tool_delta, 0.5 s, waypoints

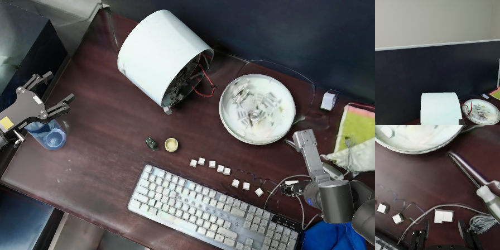R 280 1048 225, -4 95 30, 99 0 15, 50. L -266 764 364, 71 12 70, 70 1 -71, 65. Camera 1089, 0 94 35, 100 0 0

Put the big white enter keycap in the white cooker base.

R494501527500500500501 L500500500500500500501
